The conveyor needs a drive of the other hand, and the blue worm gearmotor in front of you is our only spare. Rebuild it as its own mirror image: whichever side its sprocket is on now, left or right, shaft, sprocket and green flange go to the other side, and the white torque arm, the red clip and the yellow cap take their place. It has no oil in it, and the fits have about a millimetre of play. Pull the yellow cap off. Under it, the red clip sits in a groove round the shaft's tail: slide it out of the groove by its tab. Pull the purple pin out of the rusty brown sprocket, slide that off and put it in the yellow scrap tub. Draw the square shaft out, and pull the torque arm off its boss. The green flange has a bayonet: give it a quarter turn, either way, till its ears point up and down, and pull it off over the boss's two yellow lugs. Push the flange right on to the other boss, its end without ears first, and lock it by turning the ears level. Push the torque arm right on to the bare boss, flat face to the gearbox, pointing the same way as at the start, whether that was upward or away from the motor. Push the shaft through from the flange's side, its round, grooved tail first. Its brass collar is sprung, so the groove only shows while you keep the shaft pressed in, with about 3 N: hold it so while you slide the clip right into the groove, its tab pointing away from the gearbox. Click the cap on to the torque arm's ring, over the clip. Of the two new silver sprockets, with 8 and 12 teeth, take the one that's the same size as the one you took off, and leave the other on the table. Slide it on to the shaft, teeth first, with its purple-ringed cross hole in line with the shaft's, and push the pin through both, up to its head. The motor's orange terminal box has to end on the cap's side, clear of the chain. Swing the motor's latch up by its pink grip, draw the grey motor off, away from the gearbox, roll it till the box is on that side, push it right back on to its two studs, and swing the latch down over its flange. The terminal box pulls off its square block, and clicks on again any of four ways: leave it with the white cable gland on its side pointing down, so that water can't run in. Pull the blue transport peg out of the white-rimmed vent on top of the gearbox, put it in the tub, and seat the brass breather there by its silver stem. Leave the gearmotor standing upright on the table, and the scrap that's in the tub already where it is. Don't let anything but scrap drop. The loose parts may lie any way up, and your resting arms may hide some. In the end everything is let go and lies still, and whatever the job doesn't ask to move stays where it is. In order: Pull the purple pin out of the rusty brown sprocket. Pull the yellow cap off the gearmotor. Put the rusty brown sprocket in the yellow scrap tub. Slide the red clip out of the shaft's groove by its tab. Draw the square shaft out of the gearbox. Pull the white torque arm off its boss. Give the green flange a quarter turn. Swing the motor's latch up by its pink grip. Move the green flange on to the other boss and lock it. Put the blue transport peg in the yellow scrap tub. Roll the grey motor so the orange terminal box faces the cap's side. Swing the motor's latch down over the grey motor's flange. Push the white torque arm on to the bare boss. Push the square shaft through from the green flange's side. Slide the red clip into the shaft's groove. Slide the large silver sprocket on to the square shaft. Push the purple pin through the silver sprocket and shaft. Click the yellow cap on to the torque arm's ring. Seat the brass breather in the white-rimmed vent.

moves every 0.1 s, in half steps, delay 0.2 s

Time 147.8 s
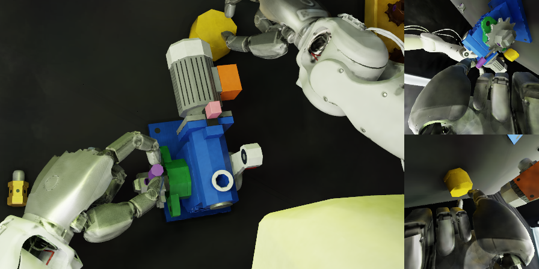C568 R560709360451587509485502401026e638643274 L531687296589539525475496597012e433638225

R500500500500500500532 L500516500
R500500500500500500518 L500520500
R500512502500500500507 L500520500
R498524502 L500520500
R496532498 L500522500
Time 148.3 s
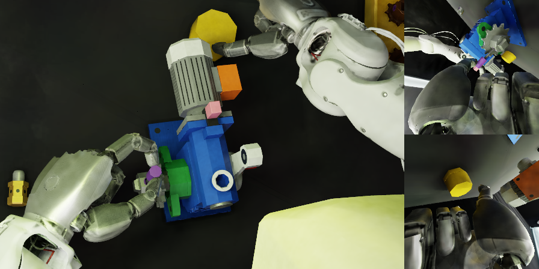C568 R560709361451587509485502401080e638644274 L531691296588541524475497597012e434639225

R496534500 L500522500
R496532500 L500522500
R496528500 L500522500
R498516500 L500512500
R498504498 Le503508490
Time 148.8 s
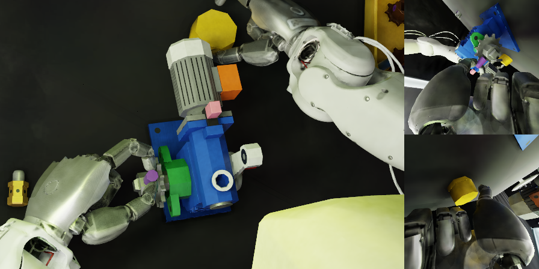C568 R560717361451587509485502401080e634647274 L531697296588541524476497597012e435642226

Le501506490
hold
hold
hold
hold
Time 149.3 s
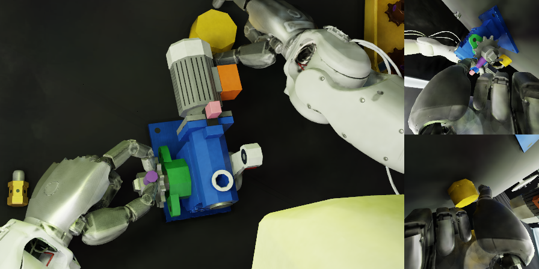C568 R559718361451587509485502401080e633648274 L531697296588541524475497597012e436644225

hold
R500500500498502500460 L500500500500500500540
R500500502498502500460 L500500500500500500540
R500500500498502500460 L482502495500500500540
R498500500498504500460 L465502490500500500521
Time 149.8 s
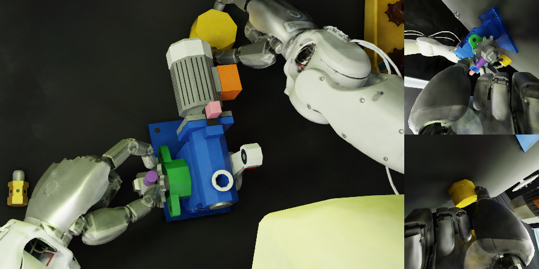C568 R560719361451587509484501401062e633648274 L531697296588541524475497597031e436643225

R500500500500502500460 L449506490500502506511
L438508492499502510500
R500482500 L432520495496506528500
R500464500 L428532501493512546500
R508460497494506506490 L417534506492514556500
